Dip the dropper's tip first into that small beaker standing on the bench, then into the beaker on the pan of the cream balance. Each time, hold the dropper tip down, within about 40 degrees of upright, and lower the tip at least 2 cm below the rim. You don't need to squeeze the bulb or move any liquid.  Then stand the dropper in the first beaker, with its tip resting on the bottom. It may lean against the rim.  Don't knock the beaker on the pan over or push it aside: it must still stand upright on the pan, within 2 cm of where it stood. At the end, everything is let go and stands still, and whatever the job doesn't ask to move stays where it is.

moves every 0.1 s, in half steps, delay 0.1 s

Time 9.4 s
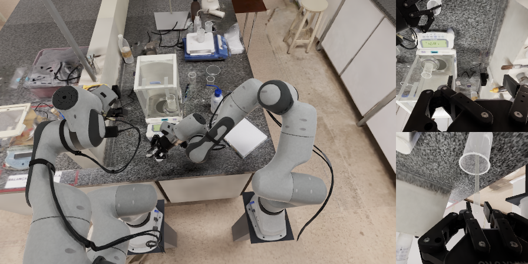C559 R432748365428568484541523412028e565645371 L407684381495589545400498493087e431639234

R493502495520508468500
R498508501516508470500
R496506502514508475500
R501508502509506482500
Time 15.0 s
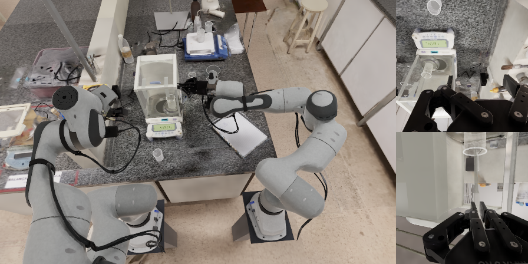C559 R467711446407522530469498405011e616676376 L407684381495589545400498493087e431639234

R488512504
R496502504
hold
hold
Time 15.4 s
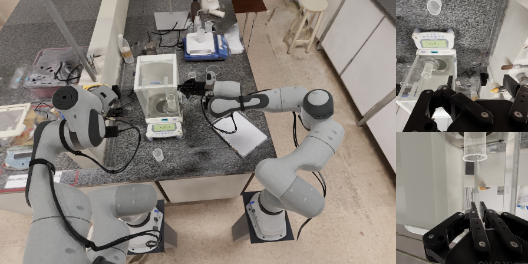C559 R466713447407524529469497405011e614676377 L407684381495589545400498493087e431639234

hold
hold
hold
hold
hold
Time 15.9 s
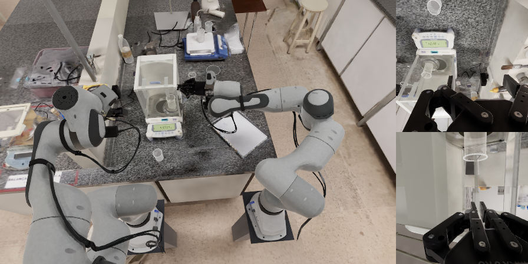C559 R465713447407524530469497405011e615676377 L407684381495589545400498493087e431639234

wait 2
R507484496504502503490
R517470494504502504490
R530462485505500506490
R538464483506498508490
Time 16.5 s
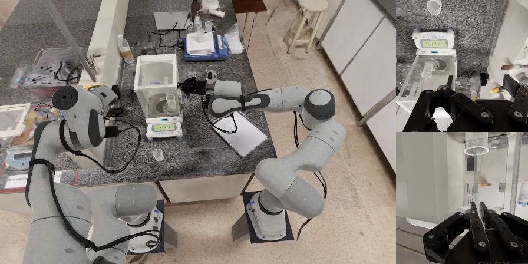C559 R467708447407521531468499405011e616676376 L407684381495589545400498493087e431639234

R547470477510500511490
R550476475510500511490
R558486469513500512490
R565492465514500511490
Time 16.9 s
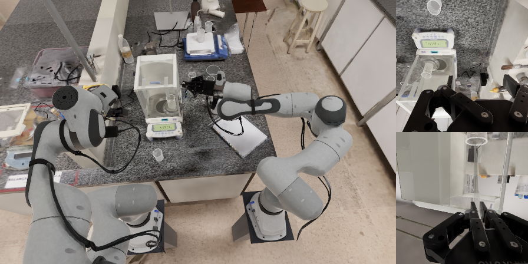C559 R478702442406511533467504406011e628683368 L407684381495589545400498493087e431639234

R571508458513500512490
R572516455512500510490
R554516442501496497490
R533518428487492484490
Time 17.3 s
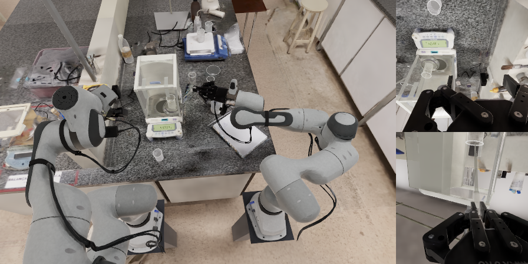C559 R492705433406504533467508406011e639690358 L407684381495589545400498493087e431639234

R492518417478486478490
R462524416475484481490
R425528421473482491490
R405528427472482494490
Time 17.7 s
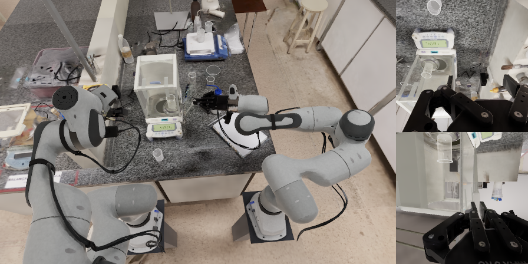C559 R486711415404522519479494402011e639678356 L407684381495589545400498493087e431639234

R390520432471480492490
R390514436471480492490
R398520439473480491490
R406534437474480493490
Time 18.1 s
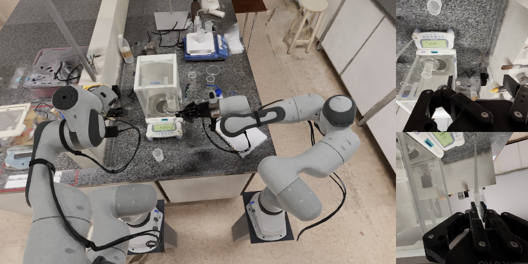C559 R465714401404529501491476403011e627673367 L407684381495589545400498493087e431639234

R424542451479484493490
R437542464484488495490
R462534481490492498490
R475526486495494498490
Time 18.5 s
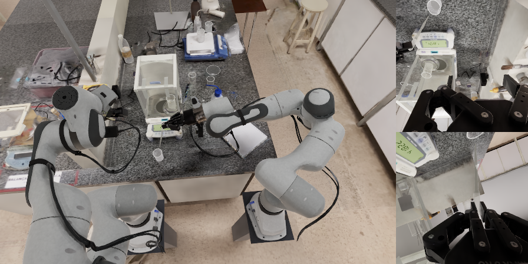C559 R449723391407533486501462407011e613675377 L407684381495589545400498493087e431639234

R493514495
hold
hold
hold
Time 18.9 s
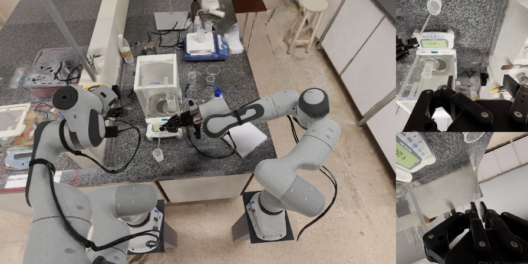C559 R448725390407534484502461408011e610678379 L407684381495589545400498493087e431639234

hold
R496526493
R493554486
R487572482
R482572482
R487560487
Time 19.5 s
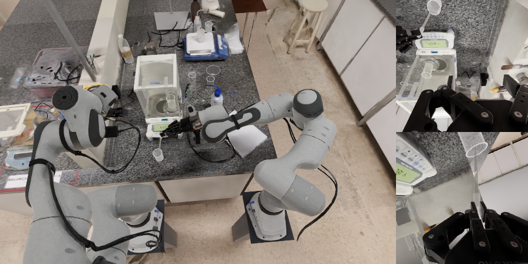C559 R446736387407534484502461408011e608682381 L407684381495589545400498493087e431639234

R488548490
R492532493
R493526495
R496512496
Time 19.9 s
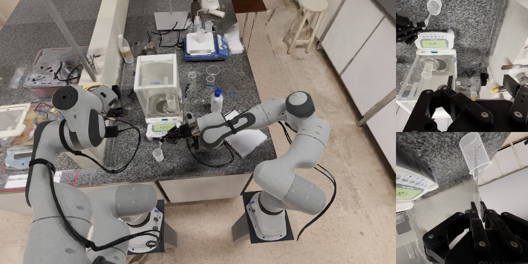C559 R445746384407534484502461408011e604688383 L407684381495589545400498493087e431639234

R497504499
hold
hold
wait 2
R497500499499500503535
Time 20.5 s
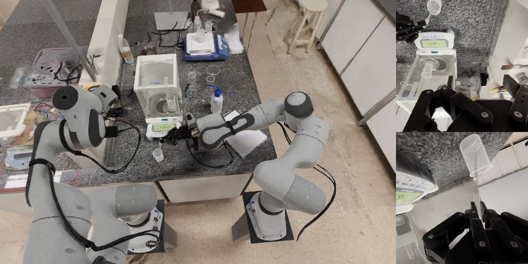C559 R444746384407534484502461408011e604689383 L407684381495589545400498493087e431639234

R498502501498500501535
R500502500500500500533
R502500499502500499523
R529484504500500500514
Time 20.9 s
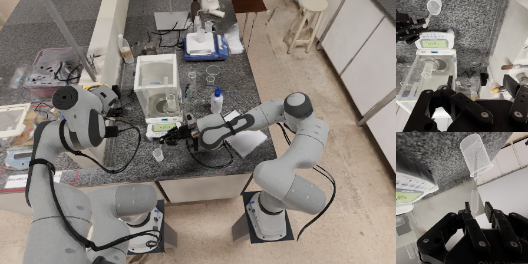C559 R444747384407533484502461408041e606689382 L407684381495589545400498493087e431639234

R555468508
R570444510
R563432505
R532442502
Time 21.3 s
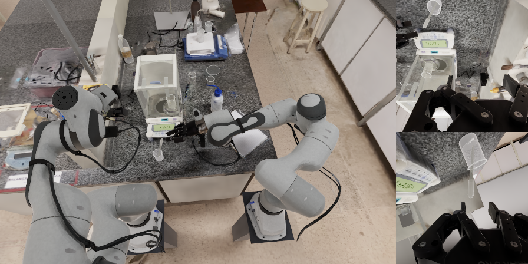C559 R455738386407533485502461408046e615686378 L407684381495589545400498493087e431639234

R518462500
R506484499
R504496498
hold
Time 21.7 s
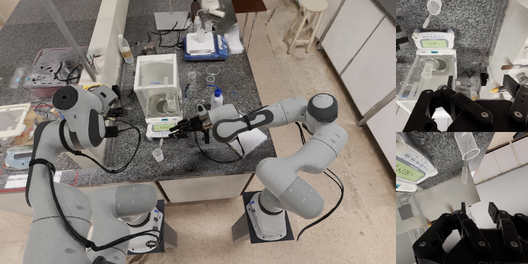C559 R458731387407533484502461408046e621681374 L407684381495589545400498493087e431639234

hold
hold
hold
hold
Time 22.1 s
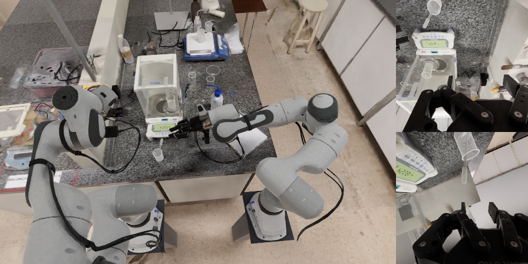C559 R458731387407533484502461408046e621681374 L407684381495589545400498493087e431639234

hold
hold
hold
hold
